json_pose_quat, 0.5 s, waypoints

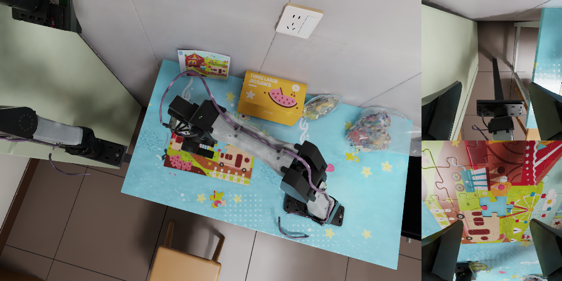R 132 -2 67, 0 8 -100, 100 -2 0, 87. L 281 442 303, 48 -2 -88, 1 -100 2, 87. Camera -10 -35 832, 18 5 -98, 26 -97 0
{"right": {"position": [0.132, -0.002, 0.067], "rotation": [0.030, -0.712, -0.701, -0.027], "gripper": 0.087}, "left": {"position": [0.281, 0.442, 0.303], "rotation": [0.010, 0.969, 0.006, 0.246], "gripper": 0.087}}

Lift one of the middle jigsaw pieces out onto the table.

{"right": {"position": [0.129, -0.009, 0.067], "rotation": [0.009, -0.706, -0.708, -0.011]}}
